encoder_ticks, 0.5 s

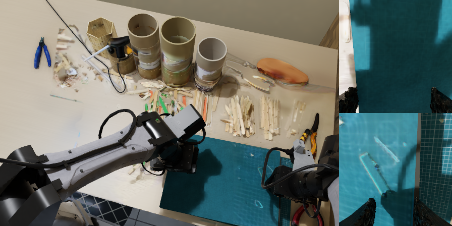R joints -8 90 60 -61 -17 -13, 259 -216 70, 2 29 -96, 8 -95 -29, 41. L joints -34 90 59 -49 12 -47, 230 33 65, 2 -26 -96, 19 -95 26, 70. Camera 60 2 802, 38 13 -91, 33 -94 0
1956,3069,2727,1352,1854,1898,41,1661,3075,2717,1494,2183,1515,70

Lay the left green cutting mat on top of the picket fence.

1908,3114,2737,1267,1810,1837,40,1622,3114,2760,1578,2185,1484,70
